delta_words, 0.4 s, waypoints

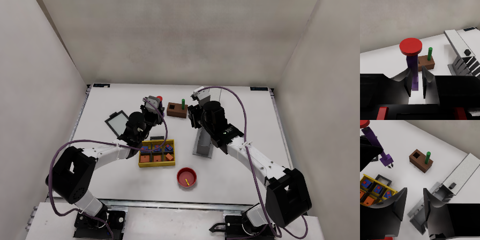R 51 728 521, -44 38 82, 87 -4 49, 29. L -98 747 574, 37 3 93, 93 1 -37, 18. Camera 968, -1 83 56, 100 1 0

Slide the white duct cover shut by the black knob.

R right 78 down 47 away 79 tipaway 5 cw 33 tipleft 3 open 5 L right 36 down 2 away 108 ccw 10 close 18
